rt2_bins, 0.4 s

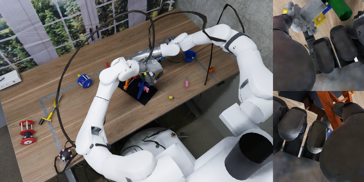R 579 -70 99, -17 48 -86, -95 -32 0, 10, tips -52 -145 231, -53 -162 233, -24 -130 145, -1 -129 144, 15 -131 138. L 411 -101 200, 0 0 -100, 40 -92 0, 20, tips -53 154 220, -54 183 220, -26 152 124, -7 162 127, 13 158 114. Camera -15 290 1093, 42 -27 -87, -54 -84 0

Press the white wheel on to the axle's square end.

0 128 128 128 128 128 128 255 128 128 128 128 128 128 128 128 128 128 128 128 128 128 128 131 129 128 128 128 128 255 128 128 128 128 128 128 128 128 128 128 128 128 128 128 128
